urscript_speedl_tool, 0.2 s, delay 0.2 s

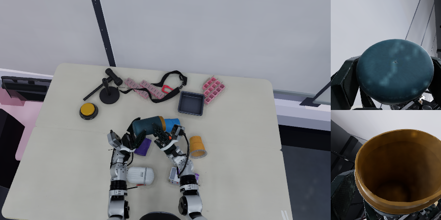R -29 870 377, -57 -58 59, -28 81 52, 79. L -67 860 365, 50 -70 50, 34 -37 -86, 65. Camera 1104, 2 89 45, 100 -2 0

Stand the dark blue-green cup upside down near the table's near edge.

speedl(in_tool([-0.003, 0.001, 0.001, 0.00, 0.00, 0.00]), a=5) # right
rq_move(0) # right
speedl(in_tool([-0.002, 0.002, 0.000, 0.00, 0.00, 0.00]), a=5) # left
rq_move(179) # left
